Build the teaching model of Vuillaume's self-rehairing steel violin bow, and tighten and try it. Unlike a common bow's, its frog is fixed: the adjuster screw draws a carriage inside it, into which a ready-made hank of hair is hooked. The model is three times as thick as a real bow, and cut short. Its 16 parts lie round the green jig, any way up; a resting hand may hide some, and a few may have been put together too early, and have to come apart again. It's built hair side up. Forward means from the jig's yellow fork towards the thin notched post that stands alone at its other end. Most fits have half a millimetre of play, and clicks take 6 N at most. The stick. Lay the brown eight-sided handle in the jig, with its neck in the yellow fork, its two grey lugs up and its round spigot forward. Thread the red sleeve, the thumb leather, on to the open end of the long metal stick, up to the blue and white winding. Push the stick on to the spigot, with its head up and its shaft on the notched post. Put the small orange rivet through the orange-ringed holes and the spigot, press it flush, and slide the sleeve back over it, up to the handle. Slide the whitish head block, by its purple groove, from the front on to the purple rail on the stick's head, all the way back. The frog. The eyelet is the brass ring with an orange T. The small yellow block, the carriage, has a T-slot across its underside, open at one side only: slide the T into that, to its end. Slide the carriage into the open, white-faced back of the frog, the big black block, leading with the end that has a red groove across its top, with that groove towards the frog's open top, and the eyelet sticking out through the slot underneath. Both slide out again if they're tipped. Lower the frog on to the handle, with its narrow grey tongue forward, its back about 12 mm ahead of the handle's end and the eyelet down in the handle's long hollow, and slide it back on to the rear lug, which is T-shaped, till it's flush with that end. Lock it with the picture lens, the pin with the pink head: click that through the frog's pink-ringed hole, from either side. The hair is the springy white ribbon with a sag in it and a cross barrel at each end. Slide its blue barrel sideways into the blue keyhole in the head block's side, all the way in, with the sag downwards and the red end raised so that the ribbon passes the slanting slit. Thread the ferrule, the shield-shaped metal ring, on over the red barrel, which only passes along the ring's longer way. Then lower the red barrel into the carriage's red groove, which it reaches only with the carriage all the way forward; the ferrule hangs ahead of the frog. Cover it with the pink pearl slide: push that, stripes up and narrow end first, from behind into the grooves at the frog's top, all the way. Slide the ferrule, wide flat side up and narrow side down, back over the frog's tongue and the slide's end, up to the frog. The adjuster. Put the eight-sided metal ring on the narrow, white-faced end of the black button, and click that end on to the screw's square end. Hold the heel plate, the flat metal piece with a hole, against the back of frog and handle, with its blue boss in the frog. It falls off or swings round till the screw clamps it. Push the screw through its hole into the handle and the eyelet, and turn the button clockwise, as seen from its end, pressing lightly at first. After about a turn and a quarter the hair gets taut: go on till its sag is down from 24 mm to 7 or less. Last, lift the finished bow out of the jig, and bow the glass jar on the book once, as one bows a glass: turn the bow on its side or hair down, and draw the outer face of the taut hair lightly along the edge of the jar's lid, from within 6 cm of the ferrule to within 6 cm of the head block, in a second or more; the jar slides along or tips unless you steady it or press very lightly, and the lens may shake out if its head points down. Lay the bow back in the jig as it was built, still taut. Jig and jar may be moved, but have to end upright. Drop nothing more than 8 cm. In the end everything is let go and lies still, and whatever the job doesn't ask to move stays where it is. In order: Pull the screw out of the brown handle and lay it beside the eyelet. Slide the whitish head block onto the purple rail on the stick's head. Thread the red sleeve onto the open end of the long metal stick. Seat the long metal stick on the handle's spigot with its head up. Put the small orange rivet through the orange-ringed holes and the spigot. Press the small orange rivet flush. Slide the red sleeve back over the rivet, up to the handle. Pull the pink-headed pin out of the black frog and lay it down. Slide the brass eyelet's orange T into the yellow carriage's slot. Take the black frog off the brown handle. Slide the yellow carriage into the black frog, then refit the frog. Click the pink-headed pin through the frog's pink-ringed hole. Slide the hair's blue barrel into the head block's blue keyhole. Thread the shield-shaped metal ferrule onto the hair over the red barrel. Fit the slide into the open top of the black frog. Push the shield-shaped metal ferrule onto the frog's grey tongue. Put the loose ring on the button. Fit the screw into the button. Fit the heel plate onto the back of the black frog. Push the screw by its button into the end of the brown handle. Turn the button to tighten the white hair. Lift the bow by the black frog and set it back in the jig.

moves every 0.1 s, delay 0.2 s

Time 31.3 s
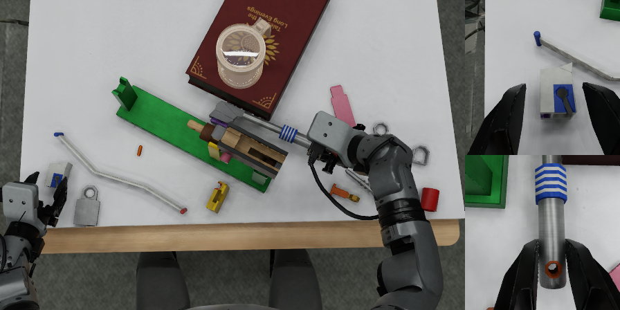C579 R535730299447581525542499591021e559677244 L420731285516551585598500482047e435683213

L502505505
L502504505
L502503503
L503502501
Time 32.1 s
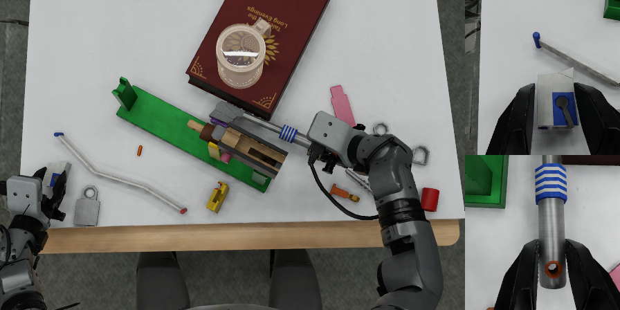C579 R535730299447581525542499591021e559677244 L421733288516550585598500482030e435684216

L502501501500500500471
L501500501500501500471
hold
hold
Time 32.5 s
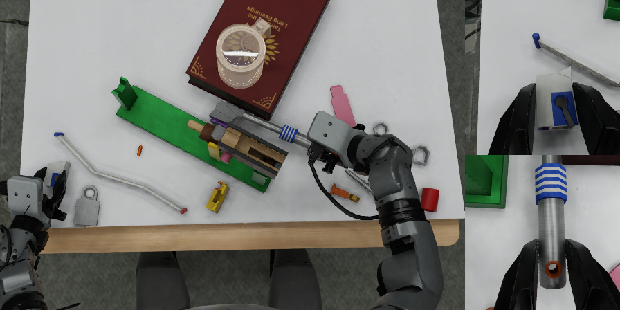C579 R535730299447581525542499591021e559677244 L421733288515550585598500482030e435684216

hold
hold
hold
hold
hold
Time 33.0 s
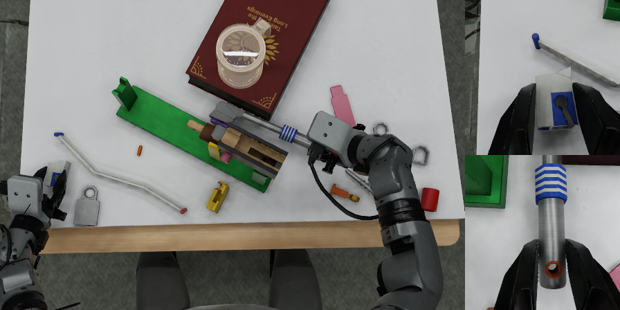C579 R535730299447581525542499591021e560677242 L421733288516550585598501481030e435684215

R510493491501501501490 L501491500
R520485483501502503490 L501482499
R521481482501502504490 L501477501
R510481489501504508490 L501465502505498495490
R504484492500507510490 L501459499507497491490
R504486491499509511490 L502453498509497489490
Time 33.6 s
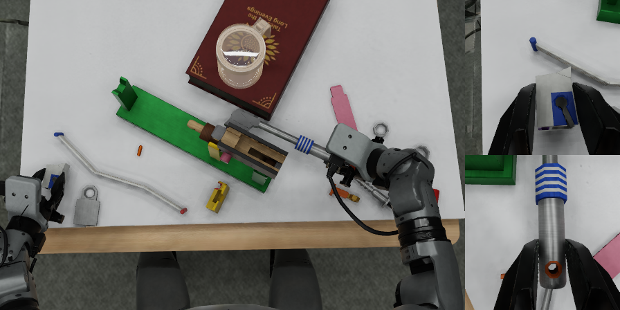C579 R541727293446580526544500590021e565676237 L421729286517552584598501480030e434682212

R503490495500507508490 L501463502508498492490
R503489494500507508490 L502463502508498492490
R503489492499507509490 L503460500508497490490
R504487489498508510490 L505453498509497488490
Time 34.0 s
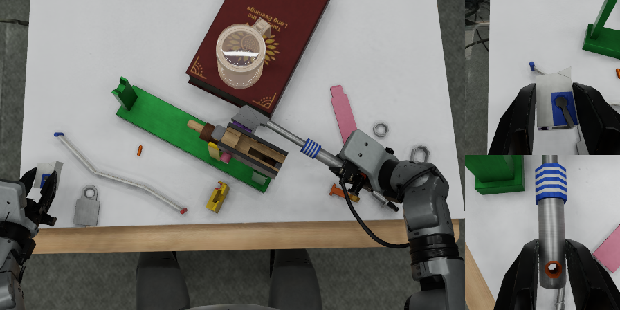C579 R543723289440573531552507585021e567676231 L422716285519544588598491483030e432679205

R503490494499506508490 L503463500507498491490
R502489493499506508490 L505463501507499491490
R502489490498507509490 L506460500508498490490
R501487487497508511490 L509454499509498488490
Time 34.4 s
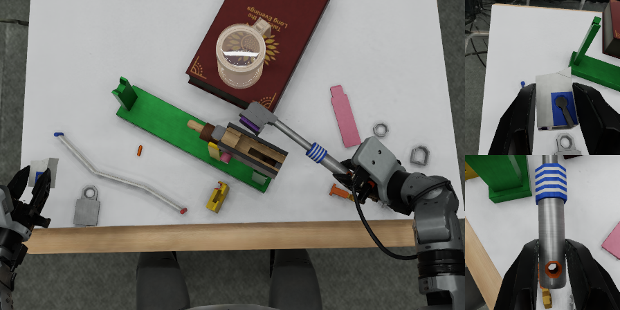C579 R544720286435568535558514580021e569676226 L424704284522536591597481485030e431676201

R501489492498506508490 L506464500507499491490
R500489492498506508490 L509465501507500491490
R500489489498506510490 L511463502507499490490
R500488486497508512490 L515457501508499487490
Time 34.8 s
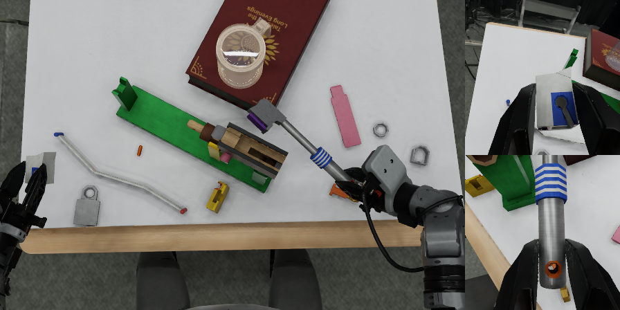C579 R544716282431562538562523575021e569675221 L427692284524526593594470484030e431674198

R499490491498505509490 L511468500506500490490
R498489490498505509490 L513469501506500490490
R498489488497506510490 L516467503506500489490
R497487484496507512490 L521460503507501486490
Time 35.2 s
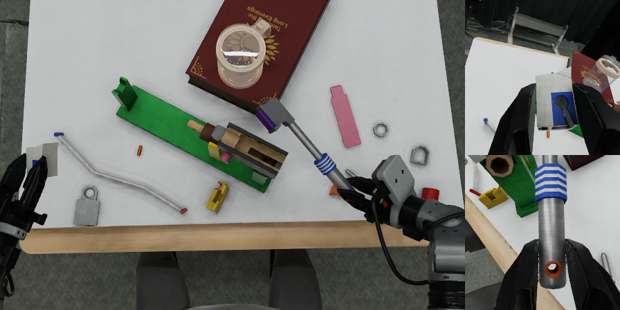C579 R544713278428556541564532569021e569675216 L431681285526517595590460482030e431674198

R497490491498505509490 L514473501505501490490
R497490490497504509490 L516474502504501490490
R496489488496505511490 L520471505505501488490
R494488484495506513490 L527466506506502486490
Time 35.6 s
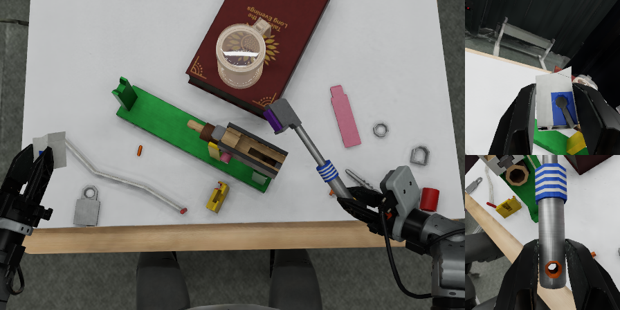C579 R543710274425549544565542564021e568675211 L437671287528508596584450479030e431674199

R493486485496506514490 L529468507505503485490
R492486484495506513490 L531472508504504484490
R492487485495505513490 L532473509504504484490
R490487485495505514490 L534477510503505484490
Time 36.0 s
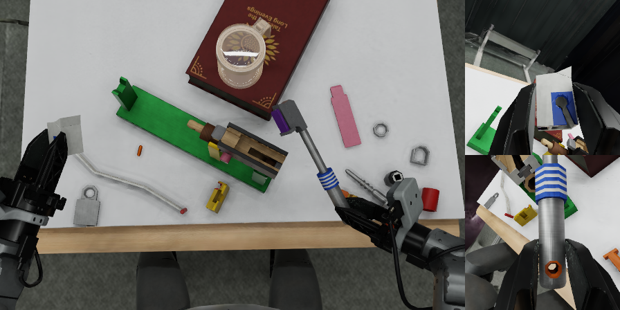C579 R542706270422541547562553557021e567675207 L446661289531498595576440474030e430676204

R490488486495505514490 L535481511502505484490
R489488485495505514490 L535484511501506484490
R488489486494505514490 L536489512499506485490
R487488486494504514490 L538493513499507485490
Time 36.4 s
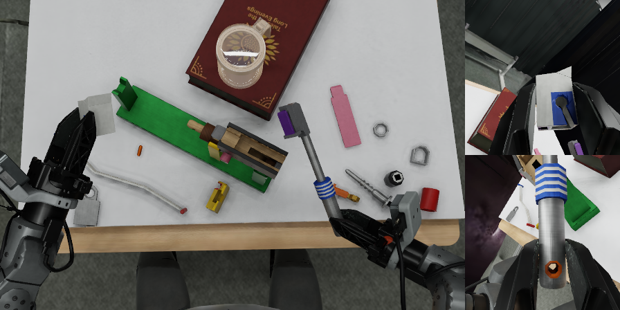C579 R538702265419530550555567550021e564674201 L459651294536486592561428466030e432681215

R486489487494503514490 L537495513499507485490
R485490487494503514490 L537500514498507486490
R483490488493503515490 L536505516497507486490
R484491488493503514490 L535507515497507488490e533513519
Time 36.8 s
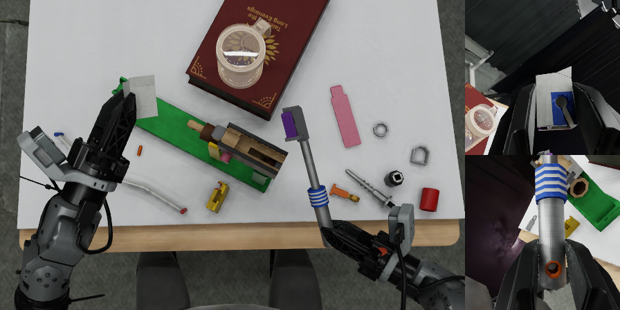C579 R533698261417520552546578543021e561675198 L473648299541480589543418462030e439685225

R482491489493502515490 L534511515496507488490e533512513
R480492489493502515490 L536515514496508488490
R480492490493501515490 L534516513497508489490
R478493490493501515490 L532519512497508488490
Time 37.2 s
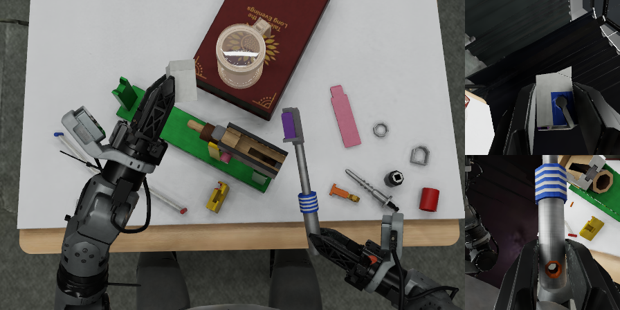C579 R528695259417510554534587536021e558676195 L485652304545478586526411463030e449689231

R477494491493500516490 L531522511497508488490
R476494492493500516490 L531524510497508488490
R468494494495500517490 L521514506498506492490
R463494496497500518490 L511504501500503496490
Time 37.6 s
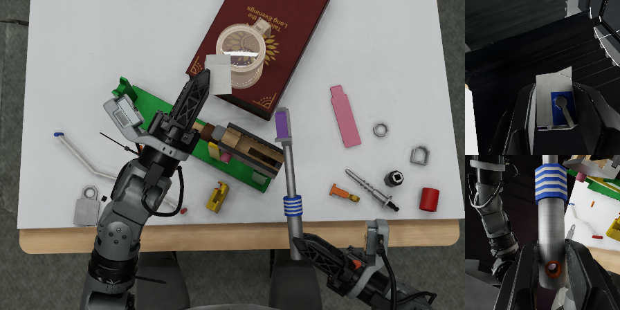C579 R522693257417502555522592531021e553677193 L493659308548476584512407466030e456691232

R467494496498499515490 L506496498501502498490
R471498498500499510490 L505494498502502498490
R475500500501499508490 L505494498
R476500501501499507490 L505494498
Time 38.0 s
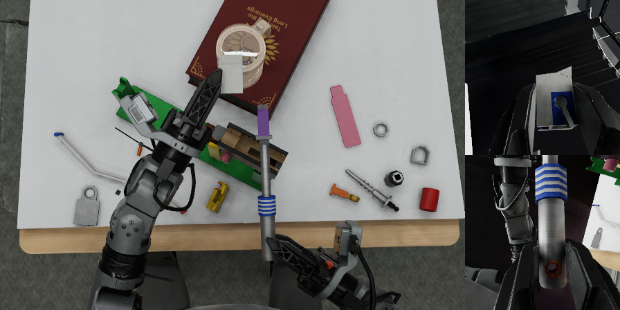C579 R512692257418488556506595529021e547680193 L496663310549476584507406468030e458691232

R480499499501499506490 L505493498
R483499498501499506490 L505493497
R485499498501499505490 L505494497
R486499498500499505490 L505494498
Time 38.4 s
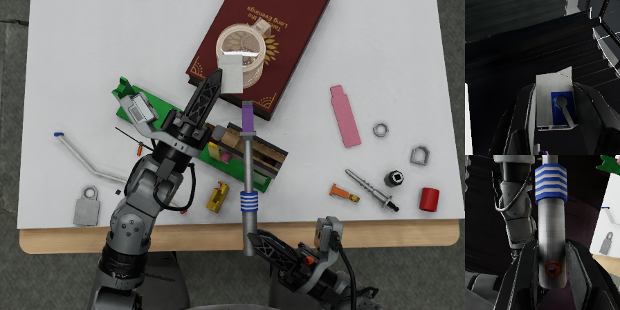C579 R505692259419483556501595531021e542682194 L496663310549476584507406468030e458691232

R486498498500499505490 L505494498
R486498497500499506490 L505494497
R487498497501499505490 L505493497
R490498497500499504490 L505493497
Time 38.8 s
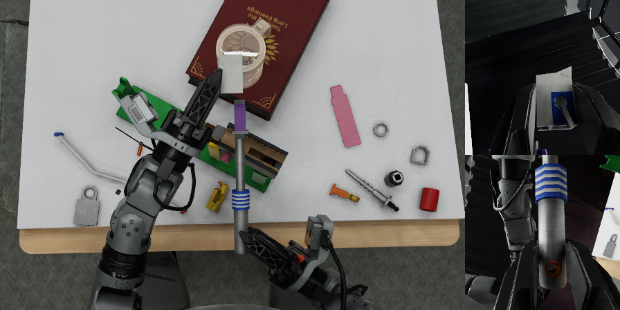C579 R502692260419480556499594533021e541683195 L496663310549476584507406468030e458691232

R492497497500499504490 L505493497
R494497496499499504490 L505493497
R494497496499499503490 L505493497
R494497496499498503490 L504494498
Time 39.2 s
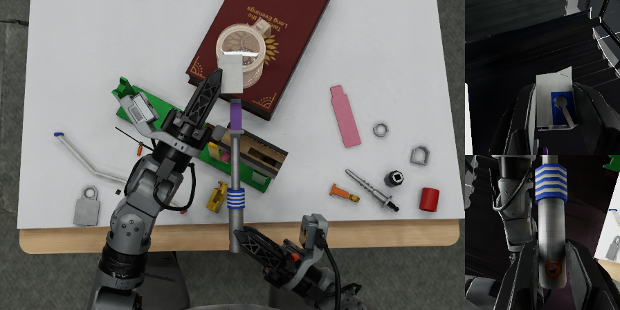C579 R501693260420479556498594533021e540683196 L496663310549475583507406468030e458691232

R494496496500498503490 L503496499
R494496495500499503490 L502497499
R494497495499499503490 L502498499
R494496496500499503490 L502498499
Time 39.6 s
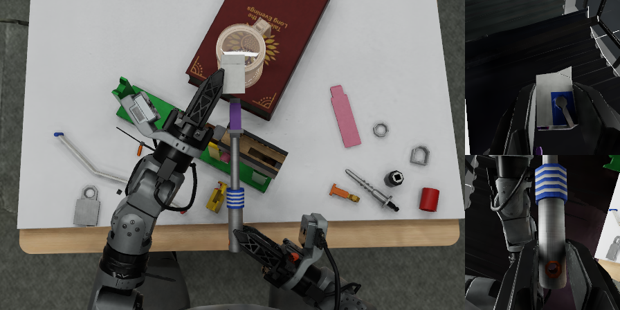C579 R501693260420479556498594533021e540684196 L497662309550474583507406467030e458691232

R494496496500499504490 L502498499
R494496496500499503490 L502498499
R494496496499499503490 L501498499
R494497495499498503490 L501498500
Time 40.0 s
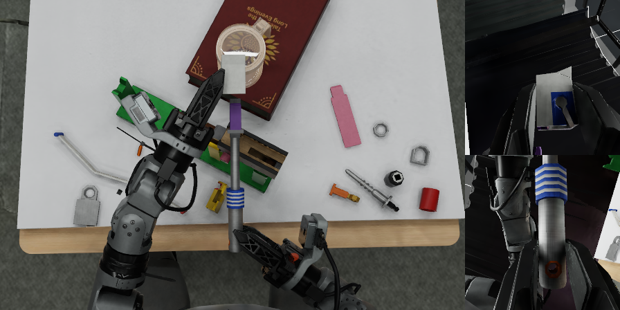C579 R501693260420478556498594534021e540684196 L497662309550474583506406467030e458691232

R495497495499498503490
R495496495499499504490
R495496496499499504490
R495496496500499504490
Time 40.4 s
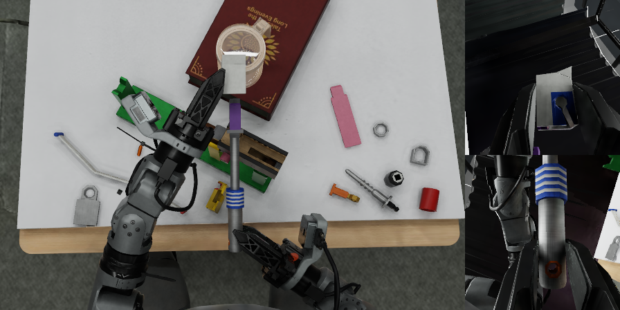C579 R501693260420479556498594534021e540684196 L497662309550474583506406466030e458691232

R495496496500499504490
R495496496499499503490
R495497496499499503490
R494497496499499503490
R495496496500499504490
R495496496500499504490
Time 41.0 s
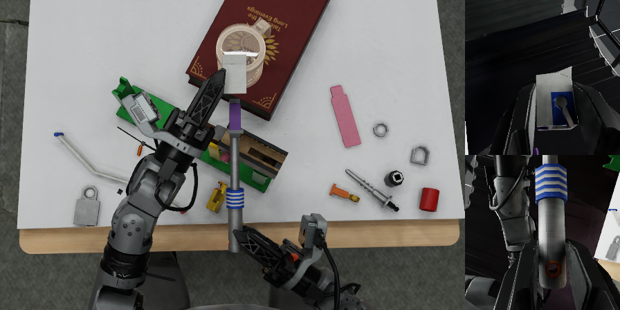C579 R501693260420479556498594533021e540684196 L497662309550474582506406466030e458691232

R495496496499499503490
R494497496499499503490
R494497496499498503490
R495496496500498503490
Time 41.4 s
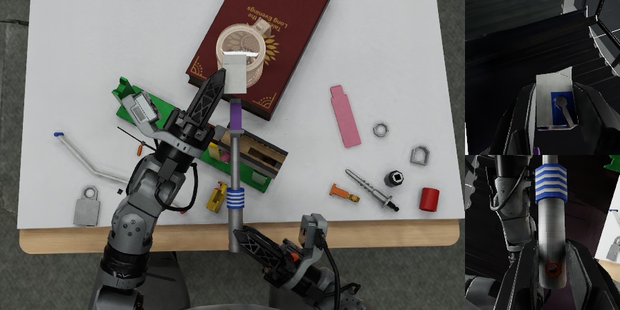C579 R501693260420479556498594534021e540684196 L497662309550474582506406466030e458691232

R495496495499499503490
R495497495499499504490
R495496496499499504490
R495496496499499503490
R495497496499499503490
R495496496500499503490 L501503501501500499490
R495496496500499504490 L502505502501501497490
R495496496500499504490 L502505502
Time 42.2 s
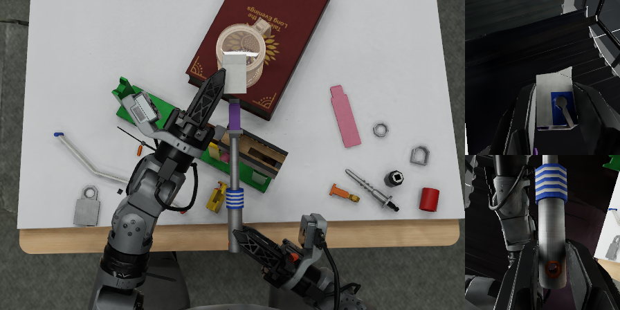C579 R501693260420479555498594533021e540684196 L497662309550473582505406466030e458691232

R495497496499499503490 L501504499
R495497496499499503490 L500503496
R494497496499499503490 L500503494
R494496496499499503490 L501501493
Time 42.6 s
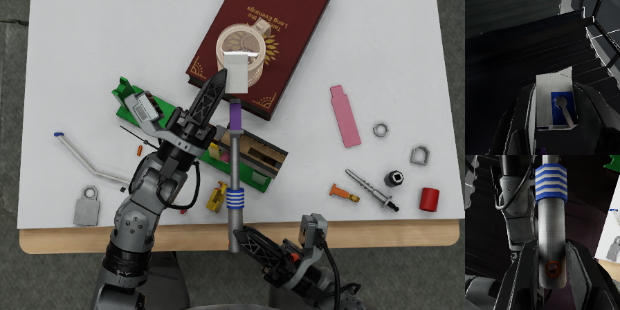C579 R501693260420478556498594534021e540684196 L498663310550472582503406466030e459691232

R495496496499499503490 L501499495
R495496496499499503490 L500499497
R495496496500499504490 L500499498
R495496496500499504490
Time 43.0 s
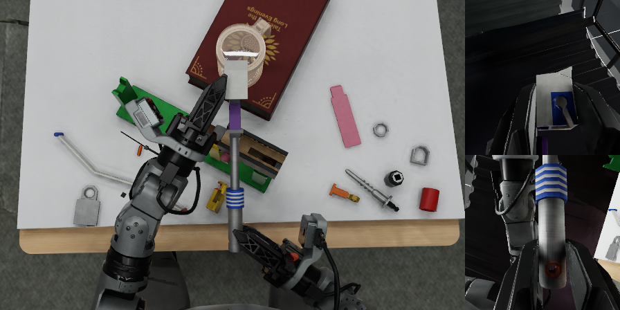C579 R501693260420479556498594533021e540684196 L498664308550472582502406466030e459692230

R495496496500499504490
R495497496499499503490
R495497496499499503490
R494497496499499503490
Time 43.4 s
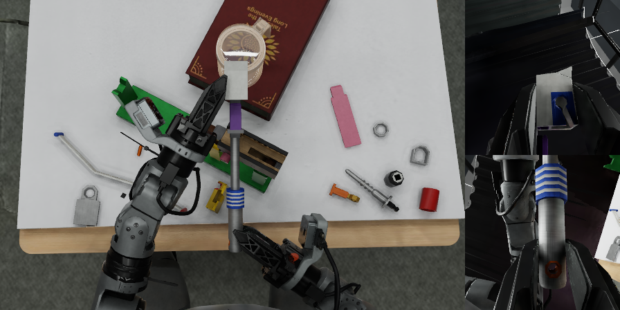C579 R501693260420478556498594534021e540684196 L498664308550472582502406466030e459692230

R494497496499499503490
R494497496499499503490
R495496495499498503490
R495496495499498503490
R496497496500499503490
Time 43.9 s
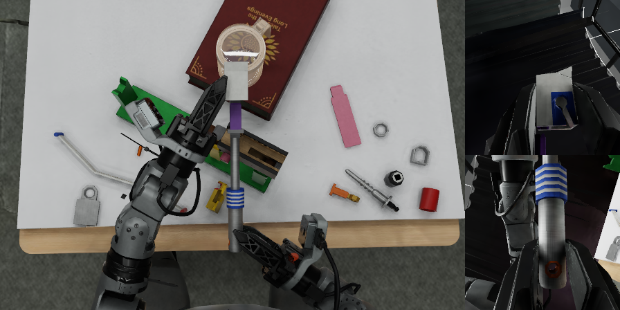C579 R501693260420478556498594534021e540684196 L498664308550472582502406466030e459692230

R496497497500499503490
R496497497
R497498497
R497498497
